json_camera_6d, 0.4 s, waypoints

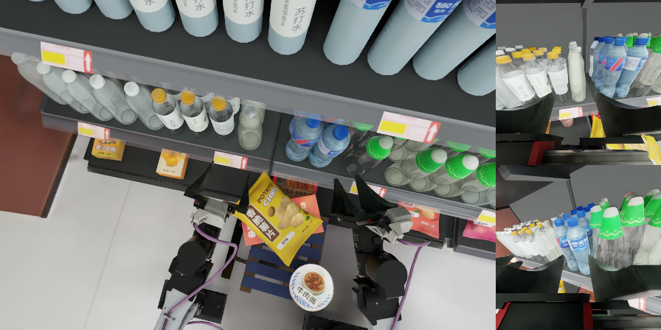R 224 38 749, -15 -99 2, 95 -14 28, 51. L -43 17 787, 33 -94 -3, 94 33 -5, 87. Camera 1262, 0 -23 -97
{"right": {"position": [0.224, 0.038, 0.749], "rotation": [0.272, -0.061, -0.960, 0.951, -0.137, 0.278], "gripper": 0.051}, "left": {"position": [-0.043, 0.017, 0.787], "rotation": [-0.058, 0.016, -0.998, 0.944, 0.327, -0.050], "gripper": 0.087}}

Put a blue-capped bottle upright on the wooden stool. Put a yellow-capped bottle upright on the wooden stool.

{"right": {"position": [0.221, 0.013, 0.723], "rotation": [0.143, 0.068, -0.987, 0.983, -0.130, 0.133], "gripper": 0.050}, "left": {"position": [-0.061, -0.034, 0.764], "rotation": [-0.069, 0.074, -0.995, 0.958, 0.284, -0.045], "gripper": 0.087}}
